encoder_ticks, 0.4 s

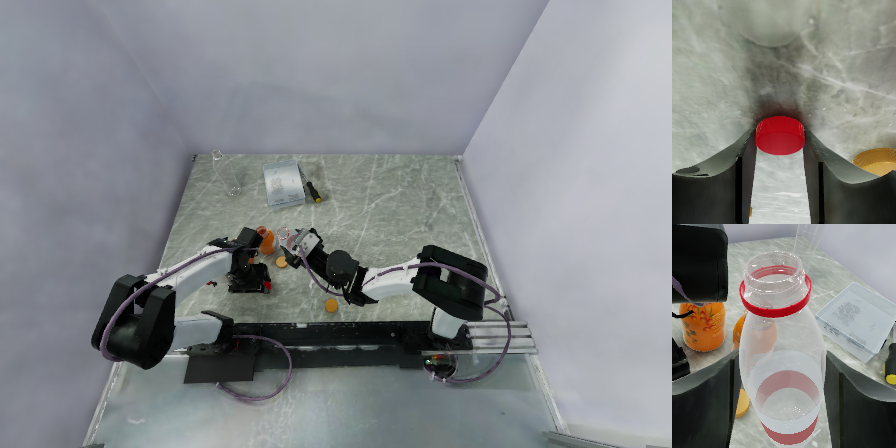R joints 67 101 41 63 17 -15, 240 114 178, 65 76 5, 73 -64 25, 53. L joints -20 74 32 -49 0 -110, 162 210 13, 0 -1 -100, 100 1 0, 32. Camera -124 8 855, 52 -3 -85, -2 -100 2
2816,3199,2509,2770,2246,1875,53,1820,2896,2416,1495,2050,797,32

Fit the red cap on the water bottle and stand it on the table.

2856,3346,2637,2884,2464,1769,37,1828,2868,2468,1386,2049,799,16
